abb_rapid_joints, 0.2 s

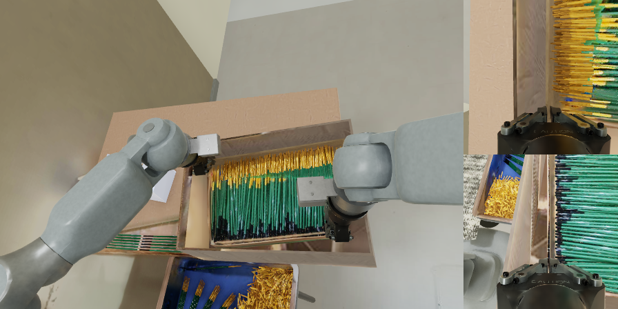R joints -116 -85 81 104 94 -27 -26, 317 133 88, -13 32 -94, 98 20 -7, 4. L joints 110 17 -71 -102 -12 35 55, 487 442 92, 31 14 -94, -93 -15 -32, 7. Camera 153 3 858, 38 42 -83, 18 -91 -38
T_ROB_R: MoveAbsJ [-116.3,-84.6,80.6,103.9,94.3,-27.5,-25.7], vmax, fine, tool0;
T_ROB_R: g_MoveTo 3.6;
T_ROB_L: MoveAbsJ [110.2,16.9,-70.6,-102.3,-12.4,34.7,54.9], vmax, fine, tool0;
T_ROB_L: g_MoveTo 7.2;

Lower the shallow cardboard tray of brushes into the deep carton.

T_ROB_R: MoveAbsJ [-120.3,-86.4,79.0,101.0,93.4,-26.4,-26.7], vmax, fine, tool0;
T_ROB_R: g_MoveTo 0.0;
T_ROB_L: MoveAbsJ [114.3,17.5,-70.4,-101.6,-14.0,34.8,50.1], vmax, fine, tool0;
T_ROB_L: g_MoveTo 0.0;
